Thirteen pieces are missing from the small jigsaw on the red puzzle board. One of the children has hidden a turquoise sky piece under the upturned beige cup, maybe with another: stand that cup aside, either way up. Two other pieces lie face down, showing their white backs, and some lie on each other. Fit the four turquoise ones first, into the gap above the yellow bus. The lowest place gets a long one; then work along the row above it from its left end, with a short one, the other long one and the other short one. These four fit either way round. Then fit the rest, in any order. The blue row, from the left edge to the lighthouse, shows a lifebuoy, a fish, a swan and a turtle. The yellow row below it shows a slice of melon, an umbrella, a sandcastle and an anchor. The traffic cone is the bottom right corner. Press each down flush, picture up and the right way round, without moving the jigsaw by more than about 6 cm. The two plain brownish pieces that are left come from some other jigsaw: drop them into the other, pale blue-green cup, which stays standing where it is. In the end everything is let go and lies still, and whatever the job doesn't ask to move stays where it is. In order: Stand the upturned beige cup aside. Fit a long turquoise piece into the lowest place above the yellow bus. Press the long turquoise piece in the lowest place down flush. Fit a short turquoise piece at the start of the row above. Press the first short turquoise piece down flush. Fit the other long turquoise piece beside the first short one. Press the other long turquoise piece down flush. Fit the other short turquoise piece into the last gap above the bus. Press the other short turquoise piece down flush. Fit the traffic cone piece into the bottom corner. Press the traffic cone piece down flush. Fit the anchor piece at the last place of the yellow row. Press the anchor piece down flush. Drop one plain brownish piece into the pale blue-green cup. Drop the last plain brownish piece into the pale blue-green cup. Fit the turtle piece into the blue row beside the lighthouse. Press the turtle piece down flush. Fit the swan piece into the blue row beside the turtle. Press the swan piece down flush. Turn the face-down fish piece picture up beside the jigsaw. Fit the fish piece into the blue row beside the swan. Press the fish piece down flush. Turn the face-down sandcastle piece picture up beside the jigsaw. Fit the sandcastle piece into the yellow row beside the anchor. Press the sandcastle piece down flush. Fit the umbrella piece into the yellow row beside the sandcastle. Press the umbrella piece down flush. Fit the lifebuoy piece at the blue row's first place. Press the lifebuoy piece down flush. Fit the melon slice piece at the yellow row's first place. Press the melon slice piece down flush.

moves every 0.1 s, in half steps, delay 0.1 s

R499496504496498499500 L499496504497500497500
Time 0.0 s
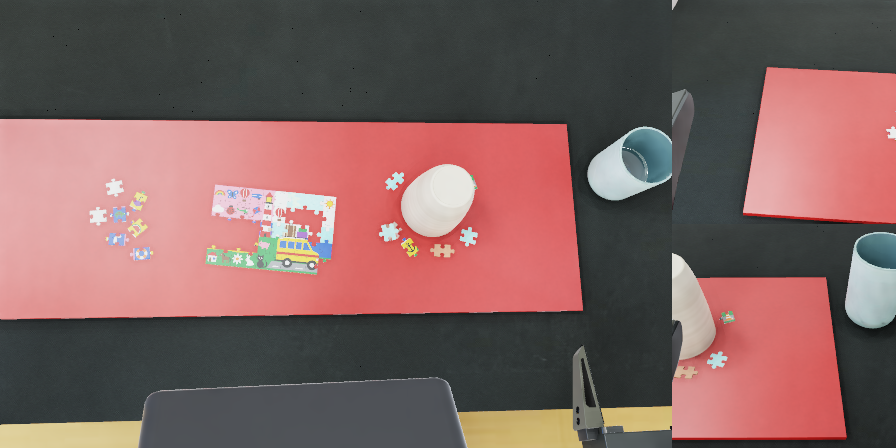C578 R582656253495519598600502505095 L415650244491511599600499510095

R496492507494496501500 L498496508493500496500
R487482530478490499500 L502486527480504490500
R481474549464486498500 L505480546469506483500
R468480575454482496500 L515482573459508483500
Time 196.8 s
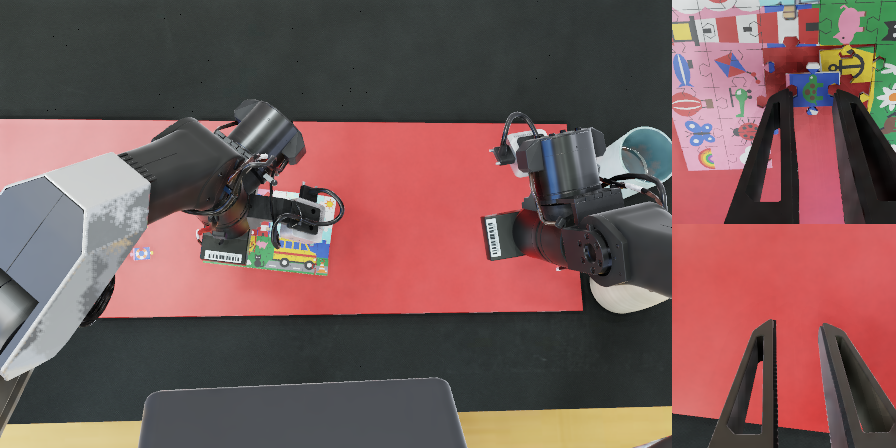C578 R566694289495597525598500520020 L487708288507600498488499401018

L505500505
L511504506
L515506507
L513510505
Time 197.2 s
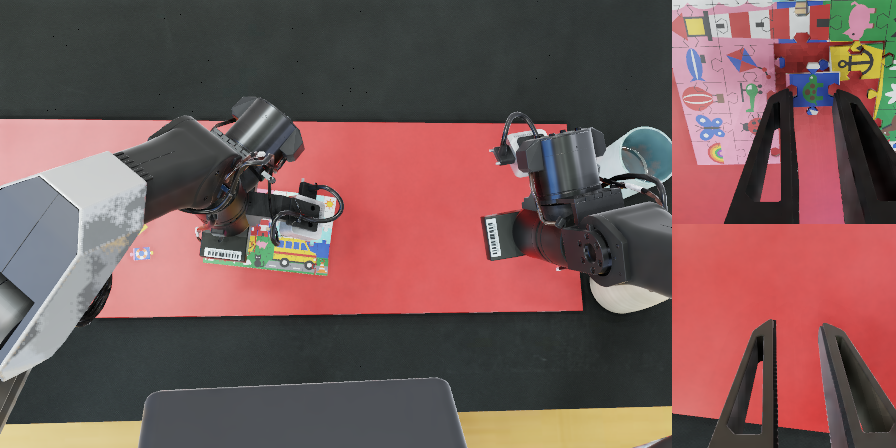C578 R566694289495597525598500520020 L488708290508600500489500401018

L508508502
L502506498
L500502498
hold
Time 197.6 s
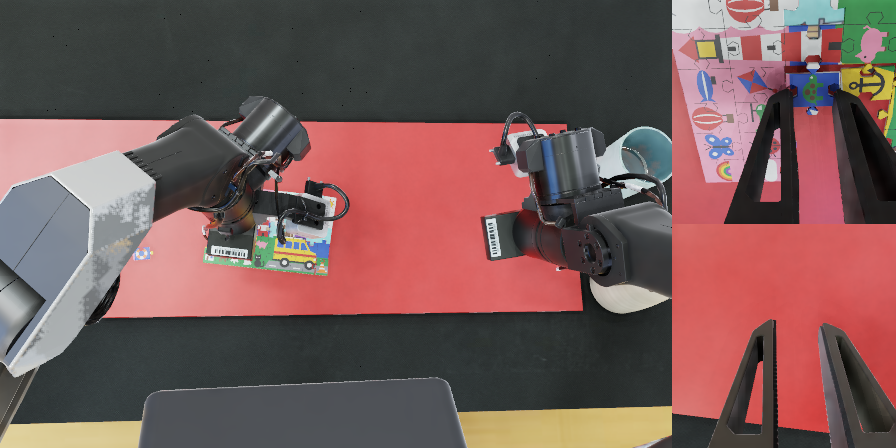C578 R566694289495597525598500520020 L489709290508600499488500401018

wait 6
L500500500500500500514
L500500500500500500505
hold
L500500500500500500495
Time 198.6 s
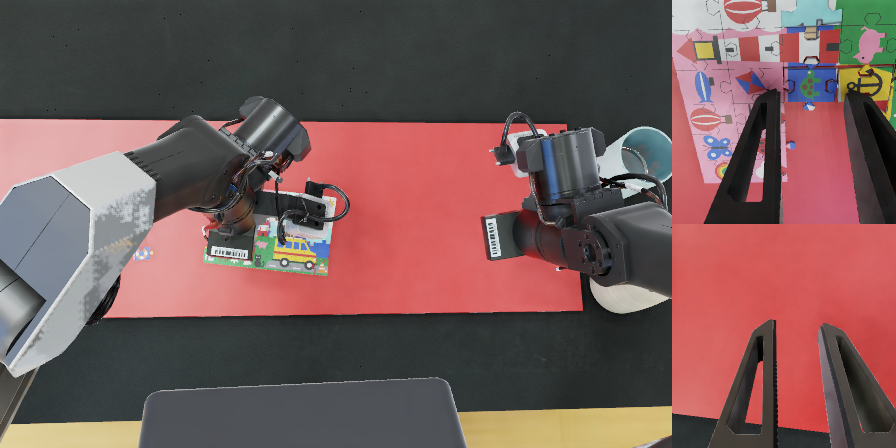C578 R566694289495597525598500520020 L489709290508600499488500401025

hold
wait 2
L500498502
L502496502
L502494502
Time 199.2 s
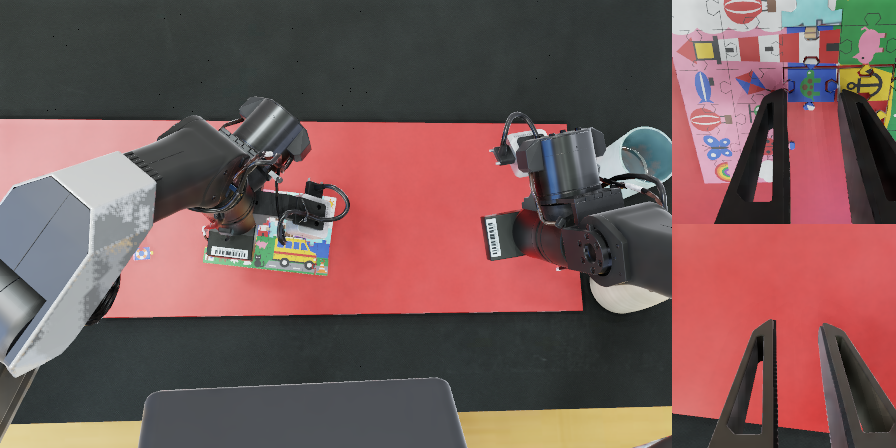C578 R566694289495597525598500520020 L489709290508600499488500401022

L501494504502500498500
L502496502
hold
L502496502
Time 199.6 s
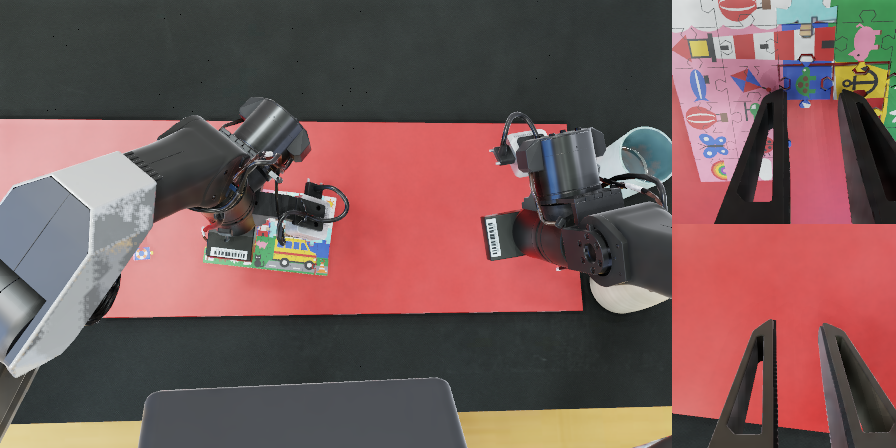C578 R566694289495597525598500520020 L489709290507600499488500401022

L502496502
L502496502
hold
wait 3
L508500500500500500483
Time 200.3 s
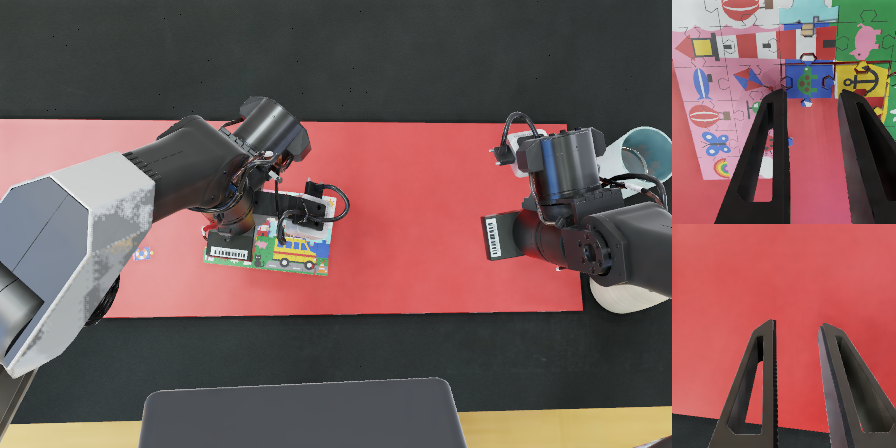C578 R566694289495597525598500520020 L489709290508600499488500401022

L516500499500500500483
L513506497498500500493
L503516495495500503500
L495520493495500505500
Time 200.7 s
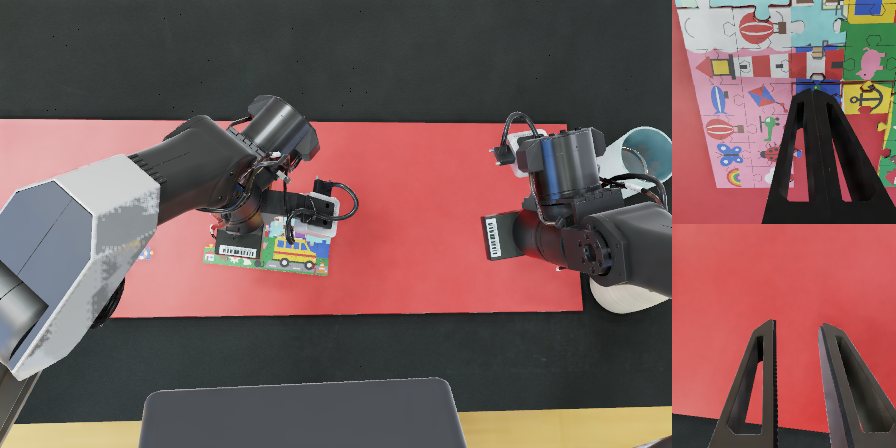C578 R566694289495597525598500520020 L492708290509600500488501401001

L495518493
L497512495
L497508497
L497504497
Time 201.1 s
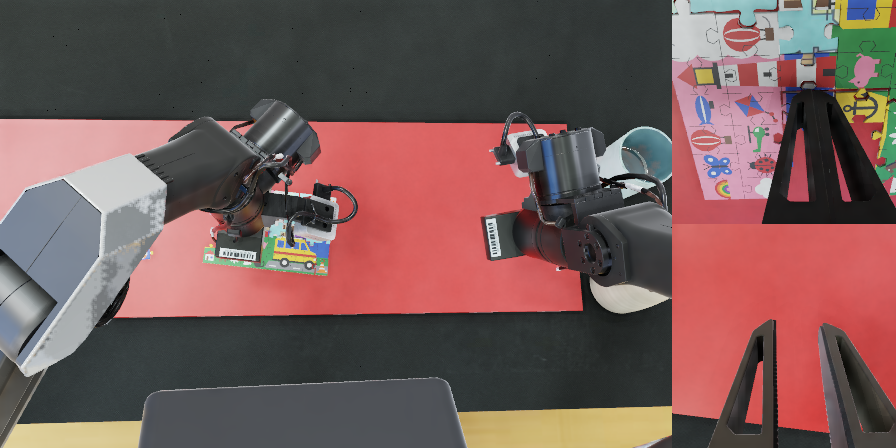C578 R566694289495597525598500520020 L492710290508600499488500401001

L498502498
L498504498
L498504500
L498504498
L498504500
L498504500
L498504498
hold
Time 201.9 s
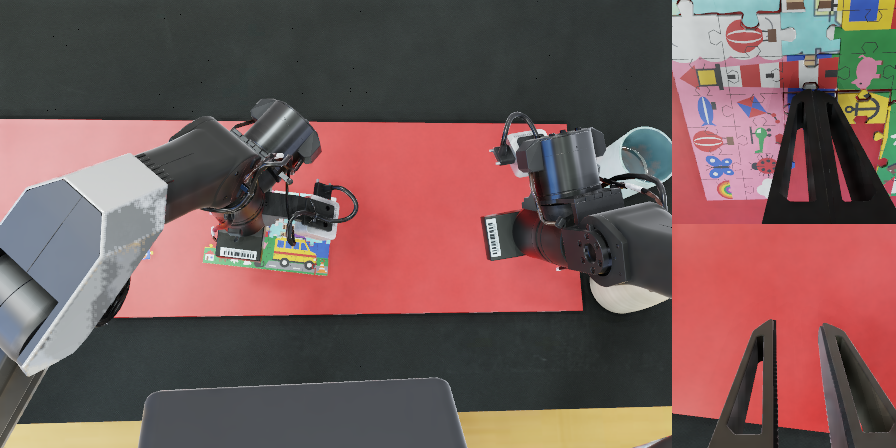C578 R566694289495597525598500520020 L492710290508600499488500401001

hold
L500494502502500498500
L501486506
L504464511507500495500
L508446520512498490500
L493454515510498492500
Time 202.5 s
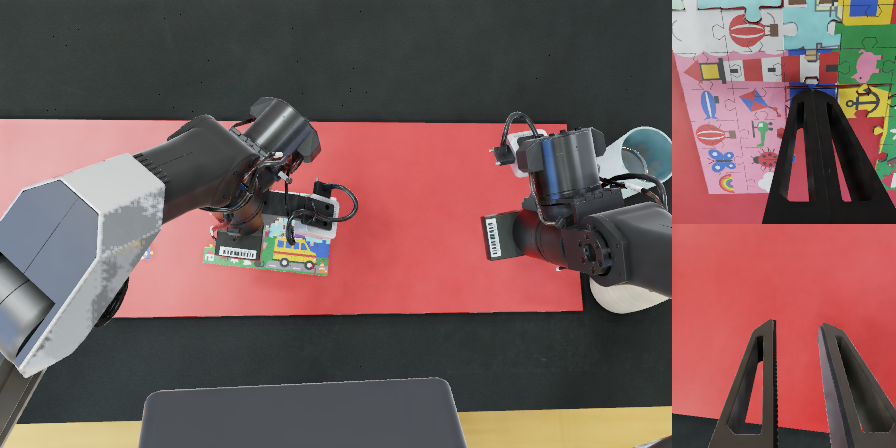C578 R566694289495597525598500520020 L492708290508600500488501401001

L477472503
L428488491499496504500
L389492484498494508500
L364490483498492508500
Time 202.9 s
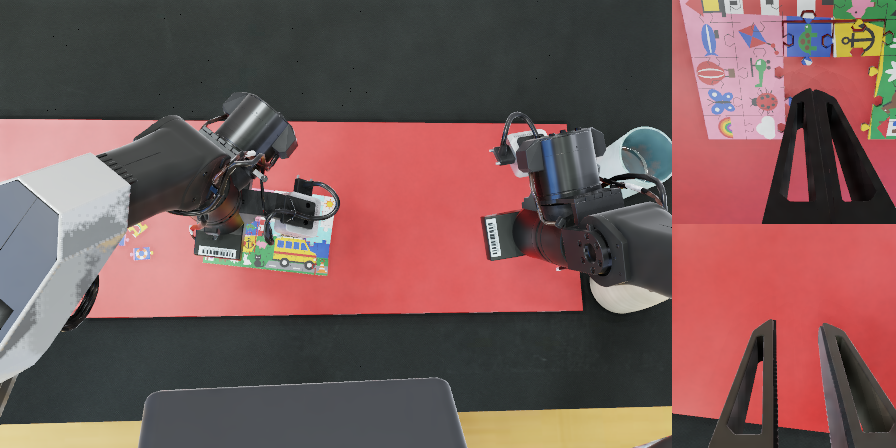C578 R566694289495597525598500520020 L483705289508600501489502401001

L361484483500490508500
L367486482500490508500
L377488484501492506500
L418502491501494504500
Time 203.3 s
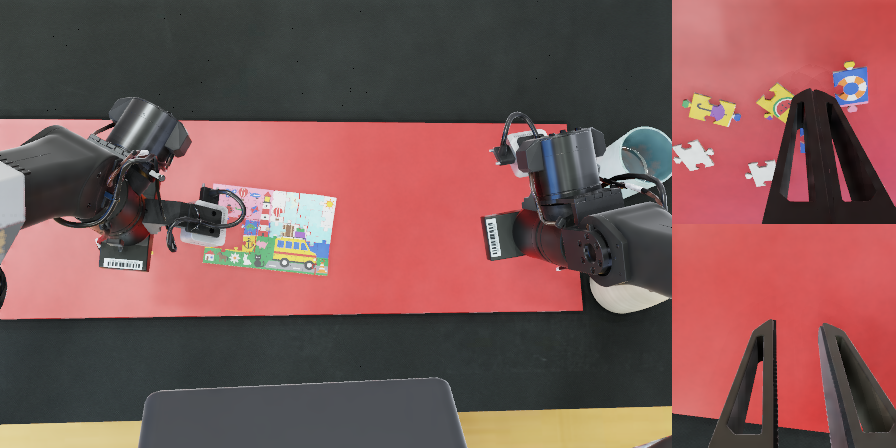C578 R566694289495597525598500520020 L458705285502600499493499400001

L458516497502494502500
L488518499
L495516497
L498508500
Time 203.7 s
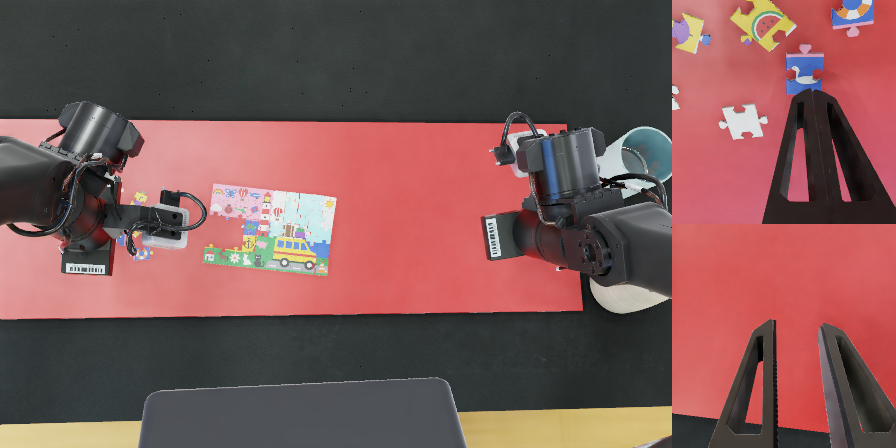C578 R566694289495597525598500520020 L450707285501600500496500400001

hold
hold
hold
hold
hold
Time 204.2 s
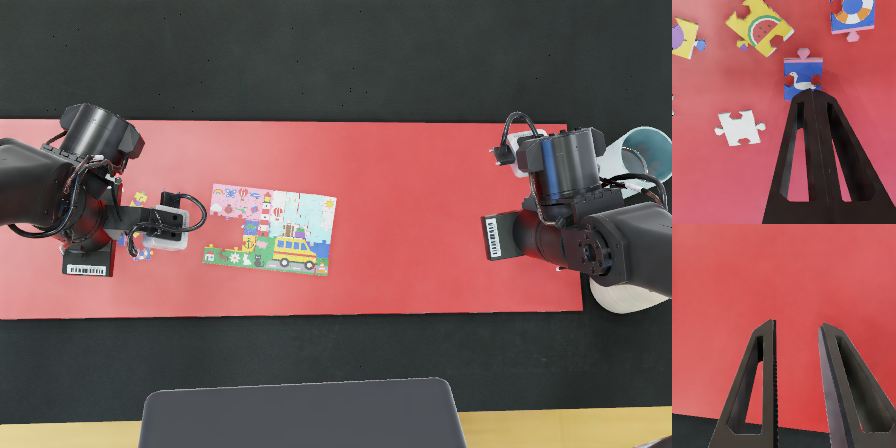C578 R566694289495597525598500520020 L450708285500600500496500400001

L498502502502500500522
L497508503502500500522
L498514502500500500511
L498518500
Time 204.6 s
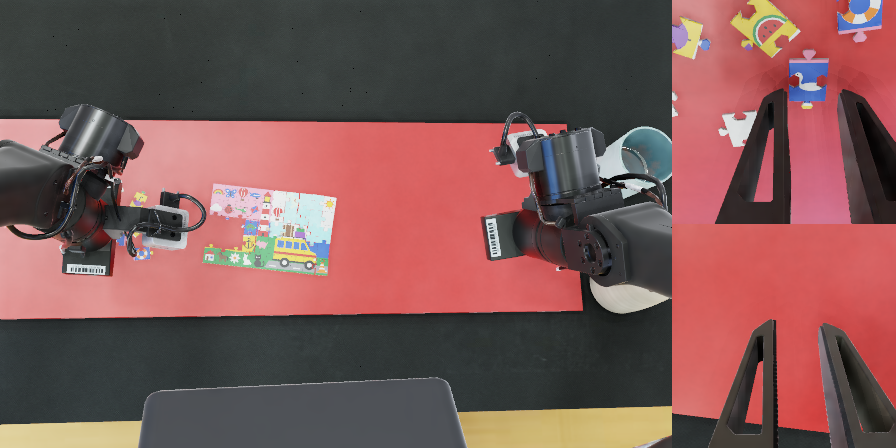C578 R566694289495597525598500520020 L449708285501600501496501400022

L498516498
L498512498
L500508498
L500508498
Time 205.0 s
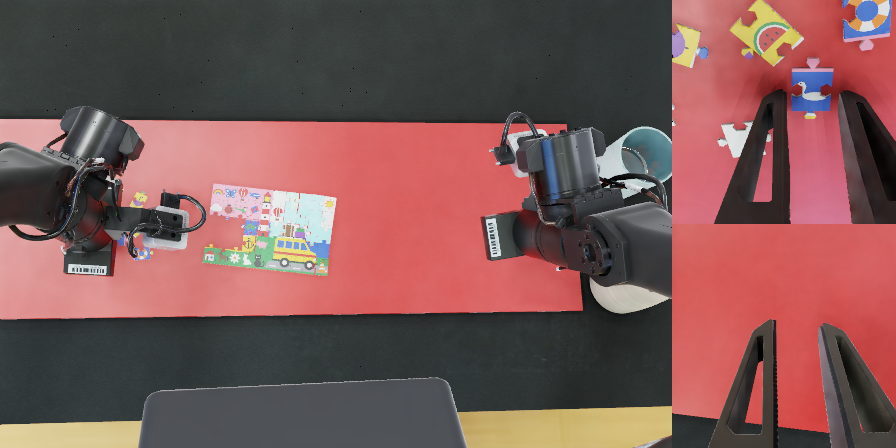C578 R566694289495597525598500520020 L449710285500600501496501400023

L500508498
L500508498
L500508498
L500506498
L498506498
L500506500
L500508498
L500506498
L500506498
L500506500
L500508498
L498508498498500500495
L498506498498500500495
L500506500500500500495
L500506502500500500495
L500506502500500500495
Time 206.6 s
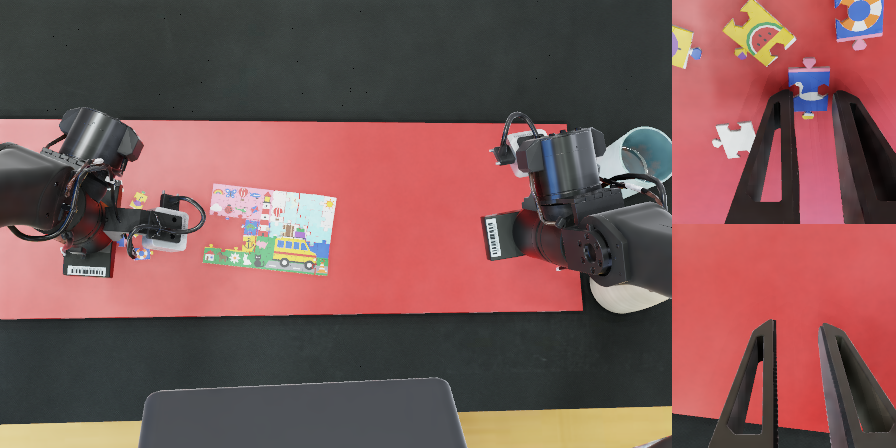C578 R566694289495597525598500520020 L449710285501600500496500400017

L499506504500500500495
L499506504500500500495
L499506504500498500495
L499508504
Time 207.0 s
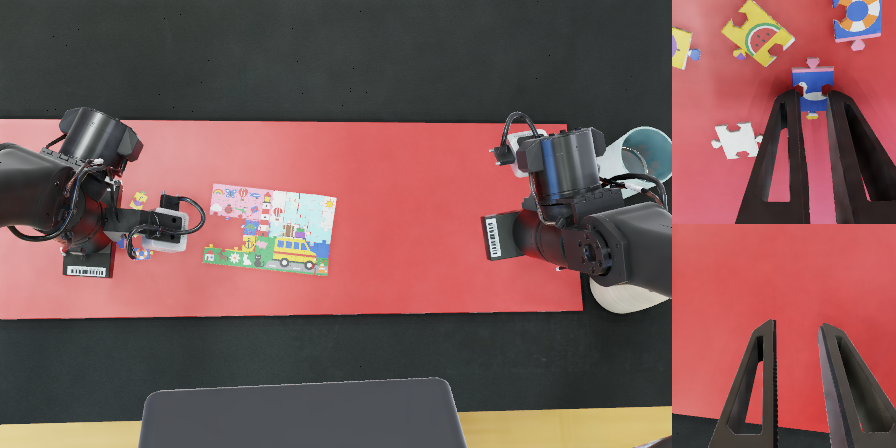C578 R566694289495597525598500520020 L449710285501600500495500400013

L500506502500500502508
L500502502
L500500502
L500494502
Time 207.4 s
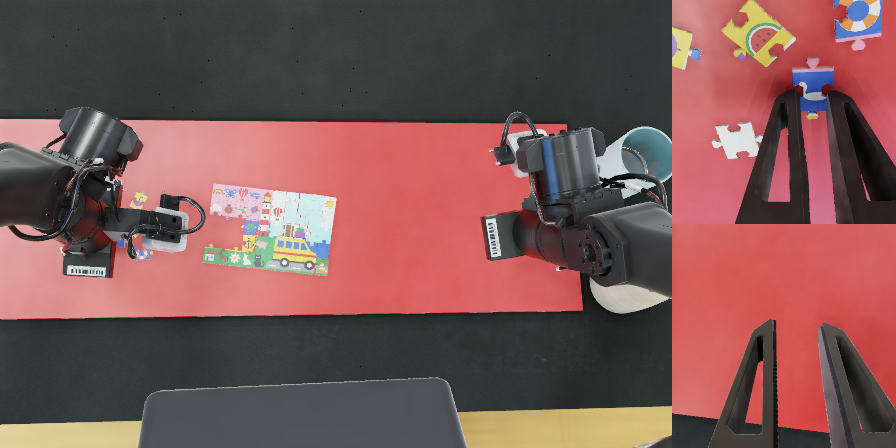C578 R566694289495597525598500520020 L449710285501600500495500400013

L500490502
L502488502
L502488502
L502490502
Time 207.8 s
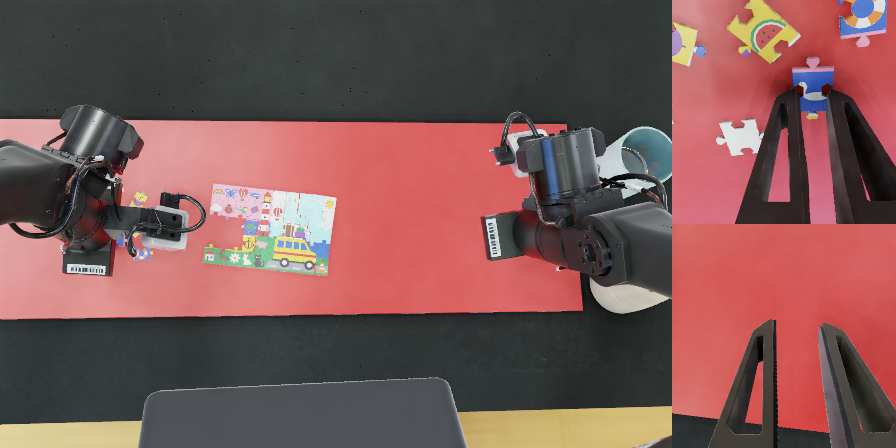C578 R566694289495597525598500520020 L449710285500600500496500400013

L502492502
L502494502
L502494502
L502494502
L500496502
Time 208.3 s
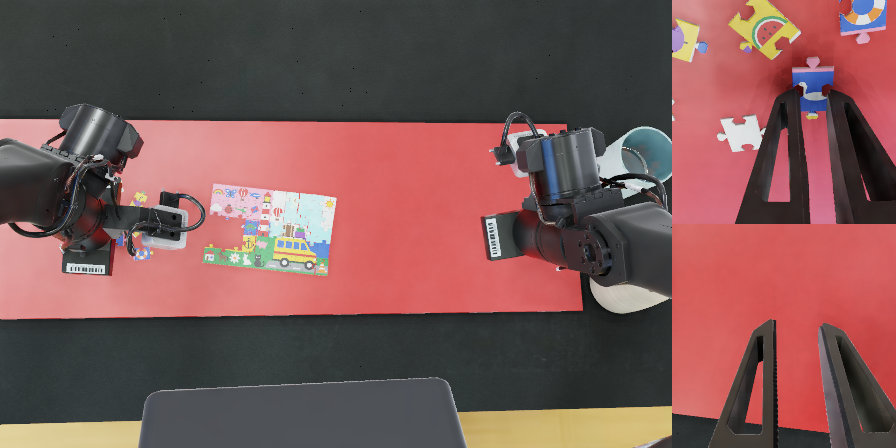C578 R566694289495597525598500520020 L449709285500600500496500400013

hold
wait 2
L508490500500490500500
L516482501500478500500
L546486504502444498500
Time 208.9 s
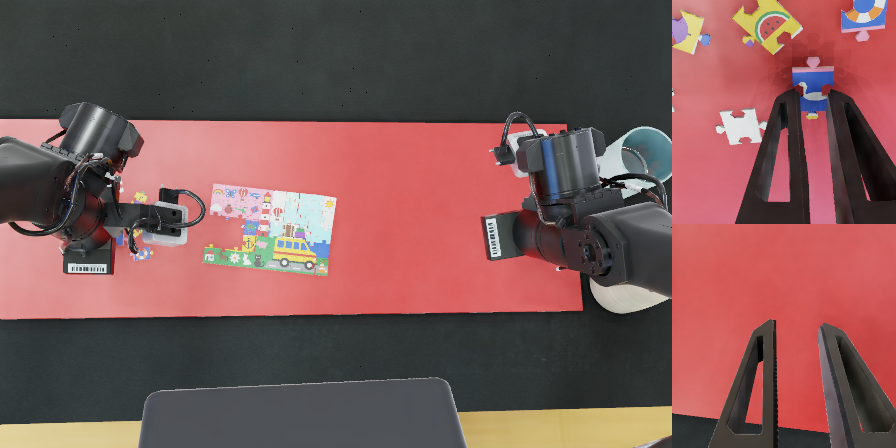C578 R566694289495597525598500520020 L450708285500600500502500400013

L571494505502414498500
L589500505500402500500
L592506501498398500500
L594510502498398500500
